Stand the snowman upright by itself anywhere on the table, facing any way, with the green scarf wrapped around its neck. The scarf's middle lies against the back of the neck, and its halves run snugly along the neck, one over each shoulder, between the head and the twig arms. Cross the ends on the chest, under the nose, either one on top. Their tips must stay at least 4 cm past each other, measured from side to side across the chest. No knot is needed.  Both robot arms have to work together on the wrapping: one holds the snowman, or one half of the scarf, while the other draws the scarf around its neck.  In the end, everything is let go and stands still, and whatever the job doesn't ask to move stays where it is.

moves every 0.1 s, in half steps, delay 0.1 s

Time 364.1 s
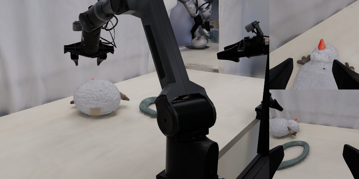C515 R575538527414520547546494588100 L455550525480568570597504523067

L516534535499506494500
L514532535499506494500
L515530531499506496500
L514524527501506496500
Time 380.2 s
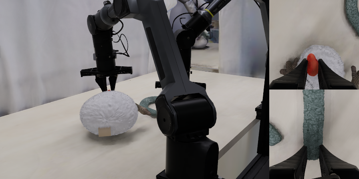C515 R536581502499600507599501490019 L477568495508599515599493492017

R515462519513460506490 L462384556562462517490
R515464521513462506490 L462388556564462517490
R513468520511464506490 L460392554566464519490
R511472520511466506490 L459392552569464522490
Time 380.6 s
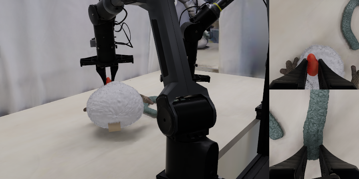C515 R539576505495599512599503511019 L476559497502594533600495507016

R511474520511468508490 L459392552571466524490
R509474520509468508490 L459390550571466524490
R510472524511468508490 L459388550571466526490
R509472528510466510490 L459386548572466527490
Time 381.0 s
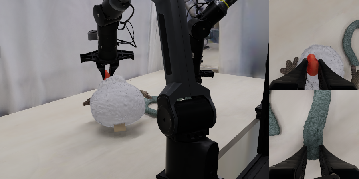C515 R543573508493598516596503528019 L474554499491585551598497522016

R513472533510464510490 L459388548572468529490
R512470535510462510490 L458388545572468531490
R516470537512460510490 L456386541571466533490
R516470537512458510490 L457384537571466535490
